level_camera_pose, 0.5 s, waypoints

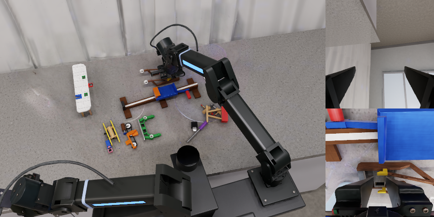R 24 1122 861, -11 93 34, -95 0 -31, 25. L -400 884 217, -76 65 2, -3 -1 -100, 85. Camera 1146, 0 85 52, 100 0 0
R506780465489593534405500469025 L400721304424565502497499400085

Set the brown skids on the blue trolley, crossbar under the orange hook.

R506772465489593534405500469000
